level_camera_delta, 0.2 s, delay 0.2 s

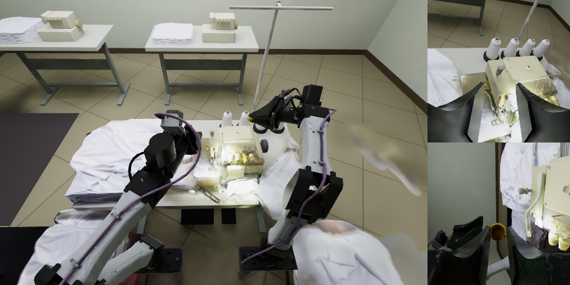R 155 489 523, -83 27 49, 30 95 0, 22. L -61 490 438, 29 6 95, 93 -26 -27, 40. Camera 829, 1 77 63, 100 -2 0

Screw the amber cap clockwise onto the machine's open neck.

R444471478462497523478 L522457489523505475499
